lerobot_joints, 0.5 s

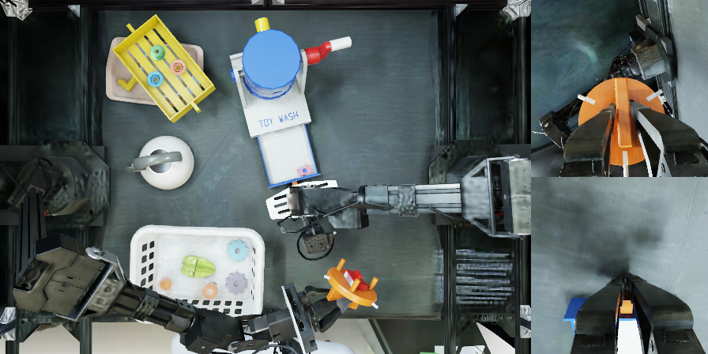R joints 3 20 16 0 54 -101, -22 -68 17, 0 -1 -100, -26 96 -1, 0. L joints -34 38 -7 108 53 -15, -211 -139 182, 26 -96 -8, 32 17 -93, 12. Camera 8 16 870, 1 -1 -100, 0 -100 1
{"right_j1.pos": 2.8, "right_j2.pos": 20.1, "right_j3.pos": 15.7, "right_j4.pos": 0.0, "right_j5.pos": 53.7, "right_j6.pos": -101.1, "right_grip.pos": 0, "left_j1.pos": -34.0, "left_j2.pos": 38.1, "left_j3.pos": -6.6, "left_j4.pos": 108.3, "left_j5.pos": 53.1, "left_j6.pos": -14.9, "left_grip.pos": 20}

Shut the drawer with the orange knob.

{"right_j1.pos": -10.9, "right_j2.pos": 24.0, "right_j3.pos": 7.7, "right_j4.pos": 0.1, "right_j5.pos": 56.7, "right_j6.pos": -114.1, "right_grip.pos": 0, "left_j1.pos": -33.1, "left_j2.pos": 36.1, "left_j3.pos": -9.4, "left_j4.pos": 88.4, "left_j5.pos": 46.1, "left_j6.pos": -40.1, "left_grip.pos": 0}
